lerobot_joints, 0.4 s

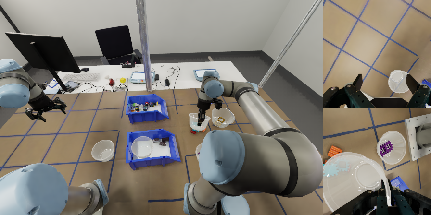R joints 76 -88 101 -82 -89 92, 415 -329 225, -37 10 -93, -89 25 38, 7. L joints -60 -78 -100 -89 90 -1, 425 472 348, 4 2 -100, 52 -85 0, 90. Camera -48 -67 901, 67 -4 -74, -6 -100 0
{"right_j1.pos": 76.4, "right_j2.pos": -87.5, "right_j3.pos": 101.2, "right_j4.pos": -82.3, "right_j5.pos": -89.0, "right_j6.pos": 91.5, "right_grip.pos": 8, "left_j1.pos": -59.6, "left_j2.pos": -77.9, "left_j3.pos": -99.9, "left_j4.pos": -89.1, "left_j5.pos": 90.1, "left_j6.pos": -0.7, "left_grip.pos": 100}

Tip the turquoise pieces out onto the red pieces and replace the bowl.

{"right_j1.pos": 76.6, "right_j2.pos": -93.6, "right_j3.pos": 108.3, "right_j4.pos": -92.2, "right_j5.pos": -89.3, "right_j6.pos": 91.9, "right_grip.pos": 8, "left_j1.pos": -59.6, "left_j2.pos": -77.9, "left_j3.pos": -99.9, "left_j4.pos": -89.1, "left_j5.pos": 90.1, "left_j6.pos": -0.7, "left_grip.pos": 100}
